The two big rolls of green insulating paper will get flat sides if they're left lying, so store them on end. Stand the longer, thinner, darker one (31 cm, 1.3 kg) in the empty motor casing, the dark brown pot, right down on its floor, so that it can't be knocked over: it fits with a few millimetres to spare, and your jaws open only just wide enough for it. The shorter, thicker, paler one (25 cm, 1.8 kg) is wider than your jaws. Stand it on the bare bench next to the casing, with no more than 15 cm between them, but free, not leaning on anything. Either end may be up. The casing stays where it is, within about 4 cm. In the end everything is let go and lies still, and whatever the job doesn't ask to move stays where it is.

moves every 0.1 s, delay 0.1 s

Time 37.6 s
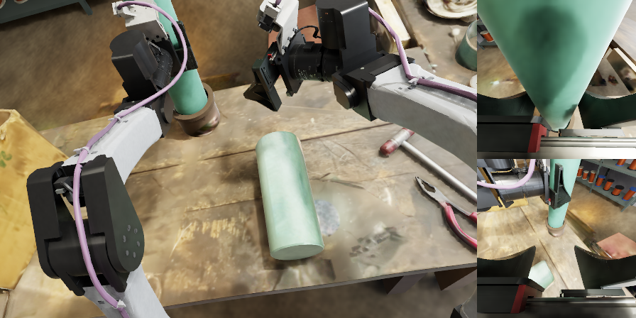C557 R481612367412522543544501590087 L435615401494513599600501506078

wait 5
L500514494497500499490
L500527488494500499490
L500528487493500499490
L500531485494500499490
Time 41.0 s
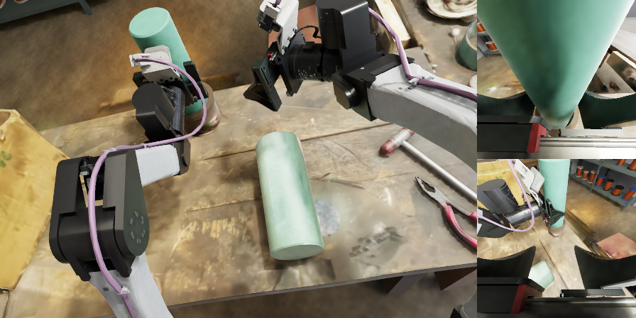C557 R481612367412522543544501590087 L435629396494498600600500506079

L500507499
L499506499
L500506499
L500506499
L499506499
L500506499
L500505499
L500505500
L500505500
L500505500
L500505500
L499505500
L500505500
L500505500
L500504500
L500504500
L500504500
L500504500
L500504500
L500504500
L500504500
L500504500
L500504500
L500503500
L500503500499500499514
L500503500499500500509
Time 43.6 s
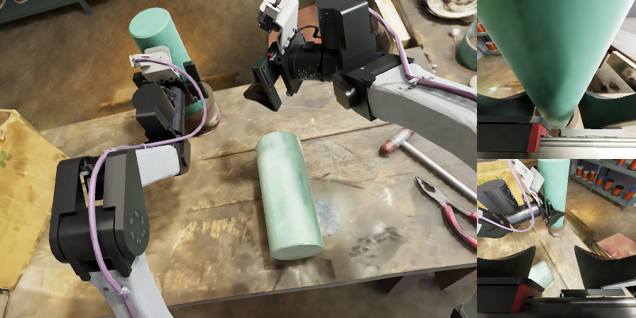C557 R481612367412522543544501590087 L435629396494498600600500506079

L500503500499500500508
hold
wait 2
L500498491
L500498484
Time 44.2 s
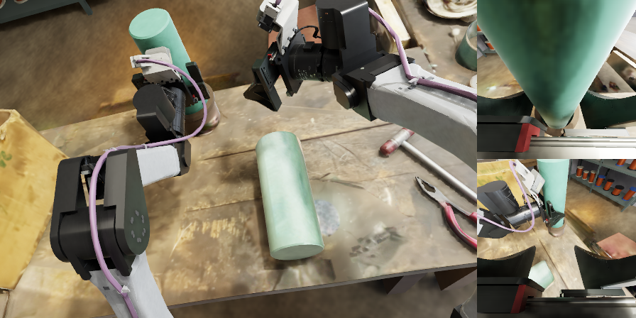C557 R481612367412522543544501590087 L435631396494499600600500506086

L501496469
L502482460503500500500
L501468469507500500500
L501463470508500500500
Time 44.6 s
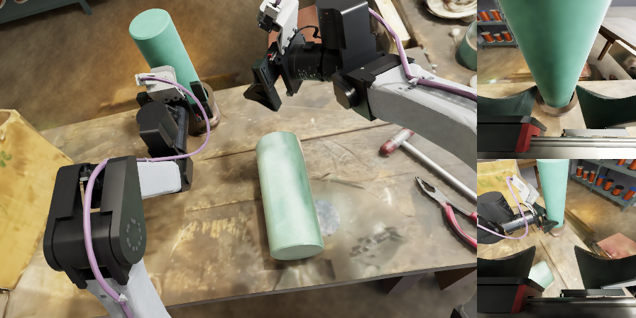C557 R481612367412522543544501590087 L435636385494504600600500506086

L502470464506500500500
L502474456505500500500
L501473467506500500500
L505478473504503499500
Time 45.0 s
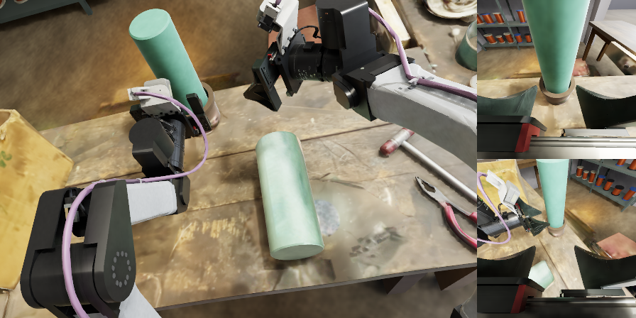C557 R481612367412522543544501590087 L436633374494503600600499506086

L509487473500506497500
L514497480495511494500
L519501491492514491500
R503503499496501501500 L522504496491516488500
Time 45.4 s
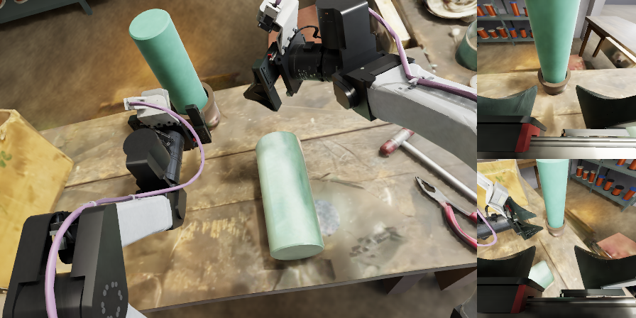C557 R481612367412522543544501590087 L439637367501515599600494500086

R507506497492502502500 L525498499492517487500
R513512494486503505500 L525490501494517485500
R519518491480504508500 L525489500493517485500
R524519489476506510500 L524490497492516484500
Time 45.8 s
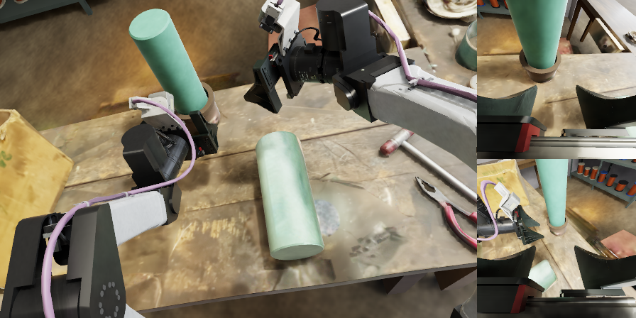C557 R482616366413524542546511588087 L445645365518531593597478488086

R525514488475506511500 L524490495492515484500
R523509486476506512500 L523489493492514483500
R522504484477506513500 L523489492491514483500
R522502483477506513500 L521488491490513482500
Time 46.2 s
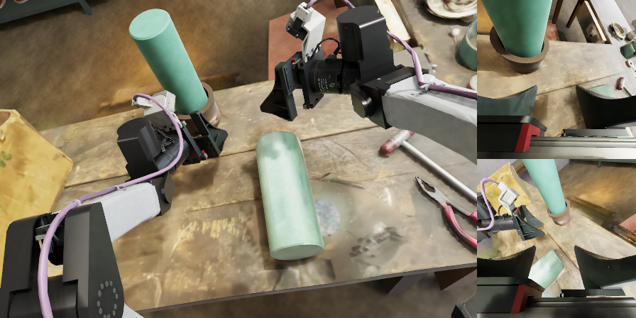C557 R490624363414528542550537578087 L451648361536541584589458483086

R521501483477506513500 L521487490490513482500
R521501483477506514500 L520486488490512481500
R520501483477506514500 L519484487490512481500
R520501482476506514500 L518481487489511480500
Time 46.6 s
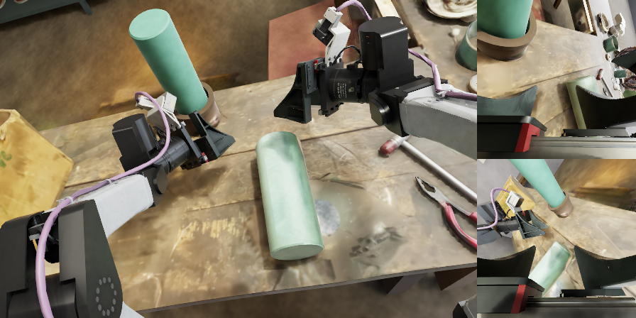C557 R496628359414529542550560563087 L457648355552546572577439484086

R519500482476507513500 L517479487489511480500
R519499482477507513500 L516476486490510480500
R518498482478507514500 L515474486490510480500
R518498482478507514500 L514472485490509480500
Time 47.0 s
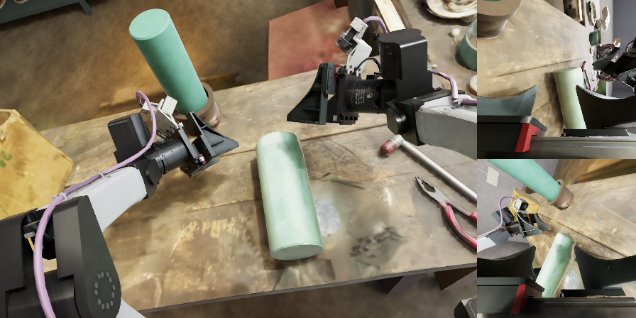C557 R501631355414530541547576544087 L460646350564546561564424490086

R517498482477506513500 L512471487490509480500
R513495486484504510500 L509474492495507485500
R511494488487503509500 L507475495497506487500
R510495488488503509500 L506476495497505488500
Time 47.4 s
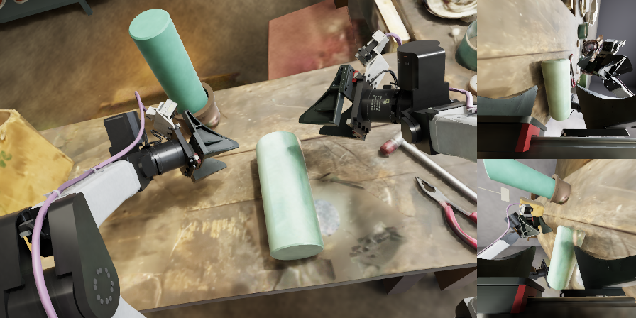C557 R505632351414529541541588524087 L464642345575542551549413499086

R510495489489503508500 L505477495497505488500
R510495490490503507500 L504479496498504490500
R508493492493502506500 L503481498499504492500
R508494493494502505500 L502481499500503493500
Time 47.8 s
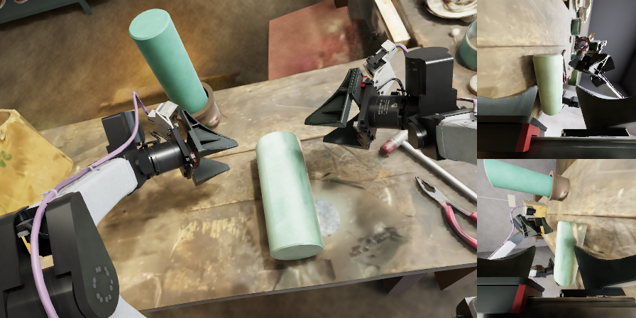C557 R507633348413529540536592512087 L465638342581537546540408504086

R508494493494502505500 L501481499500503493500
R508494492494503505500 L501481498499503492500
R507494493495502505500 L501482499500503493500
R506494495497502504500 L501485501502503495500
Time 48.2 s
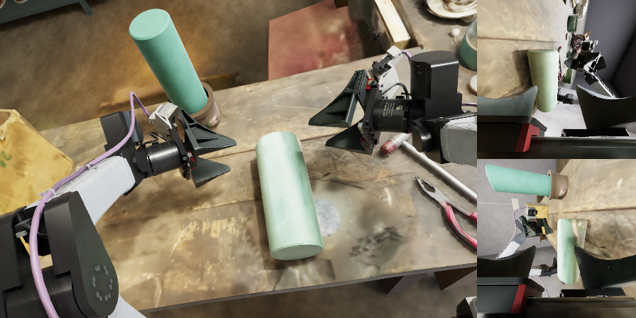C557 R509634347413529540533594503087 L465636341584534543533406509086

R505493497 L501487502503502497500
R505494497 L500488503504502498500
R505494497 L500489503504501498500
R505494497 L500489504504501498500
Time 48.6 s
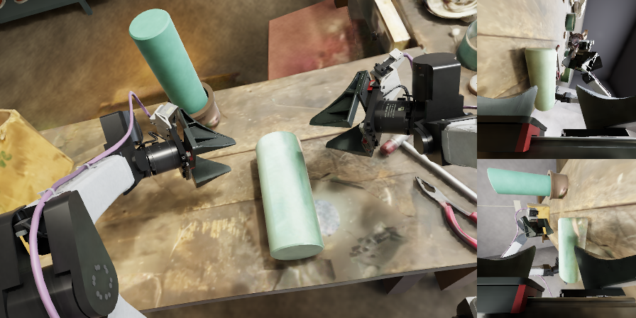C557 R509633346413528540531595501087 L466635340585532542532406509086

R503495498 L500491503504501499500
R501497499 L500493502
L500495501
L499497501
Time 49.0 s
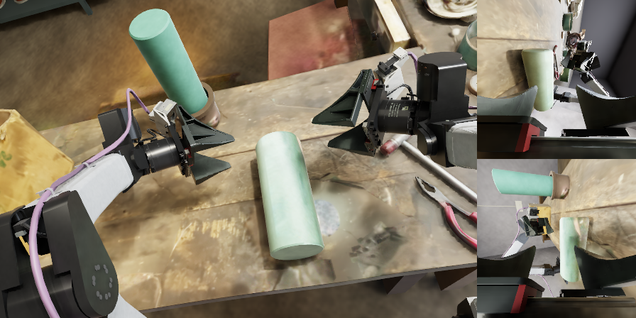C557 R510632346413527541530595502087 L466633341586531542530405507086

L499498501
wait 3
R498510500 L503510500
R496521500 L505520500
R492536499 L510536497497500500500
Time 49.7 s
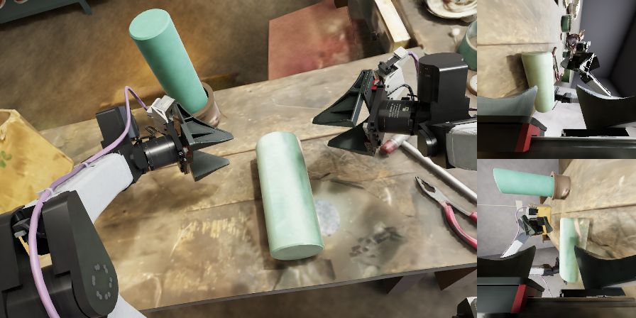C557 R510632346413525542530595505087 L465632343585529544532405501086

R489549499494500499500 L515551492491500498500
R489546497492500499500 L515549489487500498500
R484539497493500498500 L518543489487499498500
R482531499495500498500 L518536492490499499500
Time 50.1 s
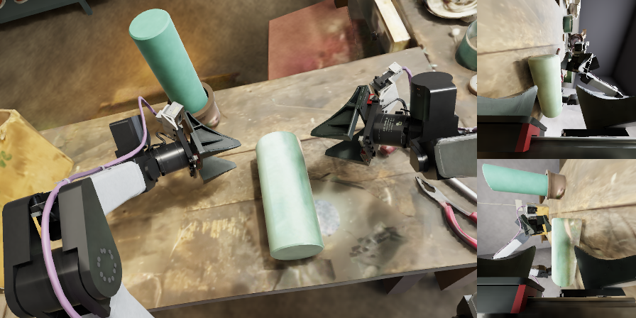C557 R508642346412524541529595506087 L468642344586527544531405497086

R482531499495501498500 L519534492489498499500
R485530499494502498500 L517535491488498500500
R488528499494502498500 L513531491488498500500
R488524499494502498500 L512528492489498500500
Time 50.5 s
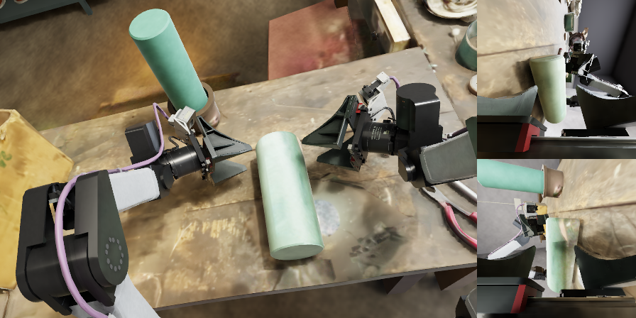C557 R504647345412524541529595507087 L472647344586526543530405497086

R488522499495501498500 L511525492490498500500
R488520499495501499500 L512524491490498501500
R489520499495501499500 L512524491490498501500
R489520498495502498500 L512524492491498501500
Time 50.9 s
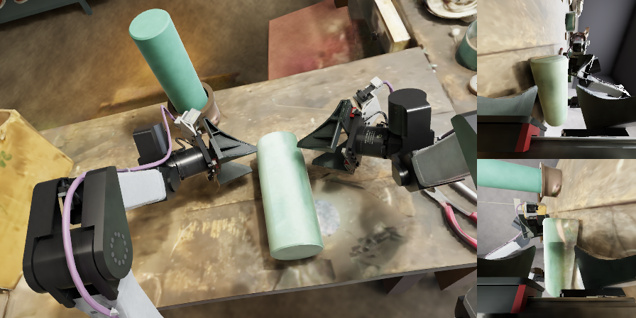C557 R502649345412524541529595507087 L474648345586526543530405498086

R490520498495501498500 L510524491491497501500
R492518499495501498500 L507523491490497501500
R494517500496501498500 L505521491490497501500
R495514500496501498500 L504520491491498501500
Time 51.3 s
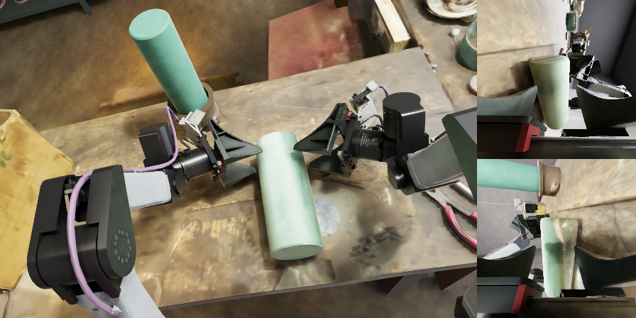C557 R500650345412525541529595505087 L476649345586527543530405498086

R495514500496501498500 L504519491492498501500
R495514500496501498500 L504519491492498501500
R495514500496501498500 L503516493493499501500
R496511500497501498500 L502509497496499500500
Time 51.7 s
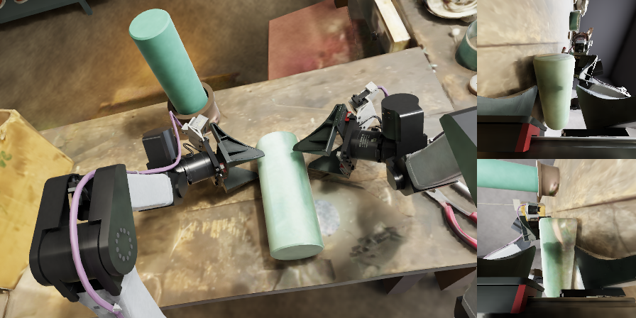C557 R499652345412526541530595504087 L477653343586529543531405504086

R498506501 L501504498
R499502501 L501501499
L500500499
hold
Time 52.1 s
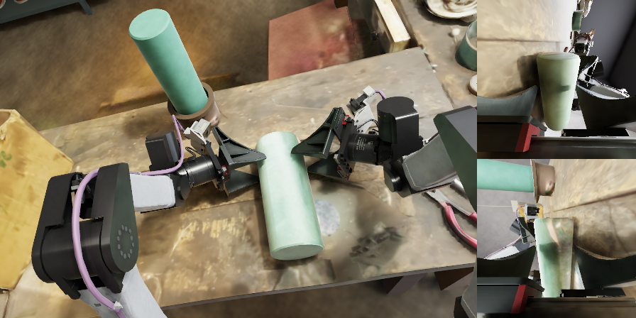C557 R499654345413528541531595502087 L477654342585530543531405507086

hold
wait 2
R494501500 L507502500
R487503499 L514503500
R481500493501495502500 L520502495499503499500
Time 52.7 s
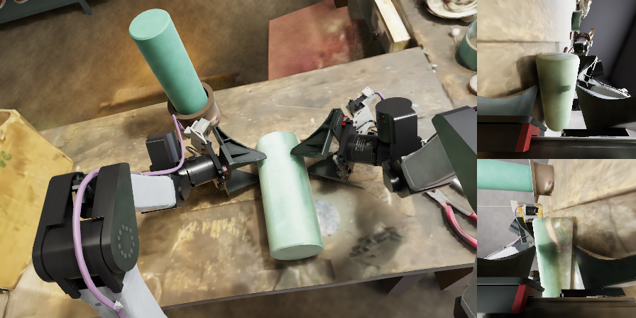C557 R497655344413529540532595502087 L479654343586529543531405504086

R479495489500492503500 L522499491497505498500
R479491485501490504500 L520493490499507496500
R479487482501488505500 L522488486500510494500
R478476484506486506500 L522477487504512494500
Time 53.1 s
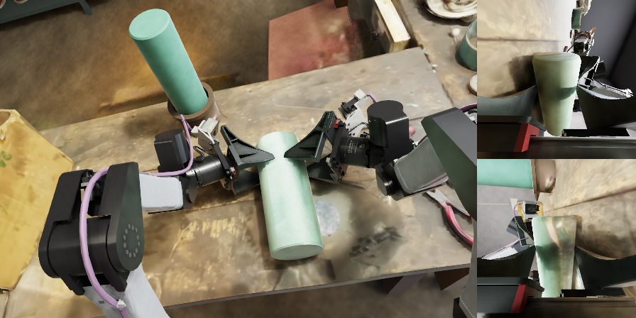C557 R495655343412527539531595502087 L481655342586530542531405504087

R478465485510484507500 L522466488508514494500
R478454488515483507500 L521454490514515494500
R478442490520481508500 L521442492519516494500
R478433493525480508500 L520433495524517495500
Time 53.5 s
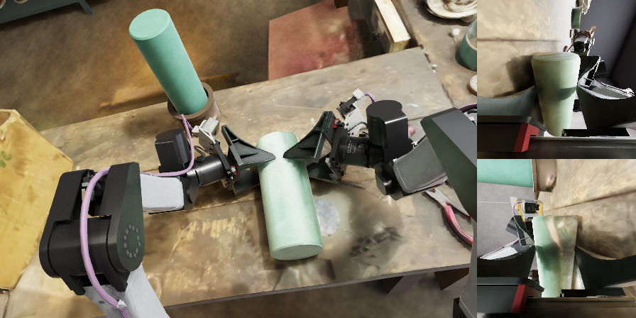C557 R494654343412527538531595504087 L482655342586529542531405503087

R478424496530480509500 L520424498529518495500
R479427496528482509500 L520427498526517495500
R479425498529482509500 L520426500528518495500
R480424498530481509500 L520424500529518495500
